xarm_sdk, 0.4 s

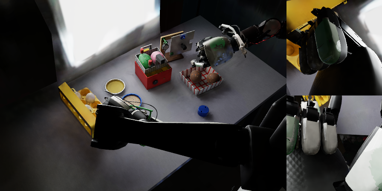R 360 -104 239, 30 -3 -95, -9 -100 0, 65, tips 34 116 80, 39 25 87, 23 72 13, 39 70 2, 56 70 -11. L 380 348 105, 9 67 -74, 98 -20 -7, 1, tips 26 -87 72, 23 -58 74, 15 -74 14, 32 -74 2, 48 -75 -9. Camera -154 505 959, 52 -34 -78, -55 -84 0
right.set_servo_cartesian([360.0, -103.8, 238.9, 180.0, -17.4, -4.9])
right.set_gripper_position(581)
right.move_thumb(33.5, 115.7, 79.9)
right.move_index(38.8, 24.7, 86.6)
right.move_middle(22.7, 71.6, 12.7)
right.move_ring(39.1, 70.1, 1.5)
right.move_little(56.1, 69.8, -11.4)
left.set_servo_cartesian([379.6, 347.5, 105.2, -174.9, -42.2, 75.0])
left.set_gripper_position(9)
left.move_thumb(25.9, -87.1, 71.9)
left.move_index(22.6, -57.7, 74.0)
left.move_middle(15.5, -74.0, 13.9)
left.move_ring(31.6, -74.4, 1.8)
left.move_little(48.0, -74.9, -8.9)

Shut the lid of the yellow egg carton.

right.set_servo_cartesian([360.0, -103.7, 238.9, 180.0, -17.4, -4.9])
right.set_gripper_position(626)
right.move_thumb(33.7, 114.9, 79.9)
right.move_index(38.9, 25.5, 86.5)
left.set_servo_cartesian([381.4, 312.8, 93.1, -159.6, -59.0, 62.9])
left.set_gripper_position(0)
